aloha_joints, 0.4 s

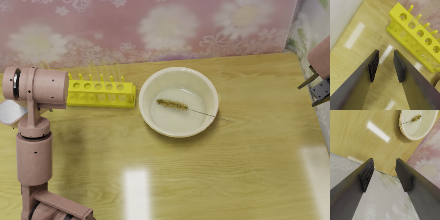R joints 56 105 -79 -98 15 -32 65, 422 -310 288, 21 11 -97, 82 52 24, 41. L joints -119 -112 109 -105 31 122 -40, 509 340 134, 32 15 -93, 56 -83 6, 28. Camera 66 49 951, 46 -4 -89, -8 -100 0
[-2.070, -1.959, 1.897, -1.837, 0.533, 2.126, -0.696, 0.34, 0.973, 1.824, -1.377, -1.718, 0.256, -0.562, 1.127, 0.50]

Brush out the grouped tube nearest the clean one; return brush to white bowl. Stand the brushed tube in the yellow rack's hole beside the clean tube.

[-1.916, -1.931, 2.244, -1.842, 0.639, 1.923, -0.878, 0.33, 0.818, 1.939, -1.270, -1.597, 0.111, -0.559, 0.974, 0.50]
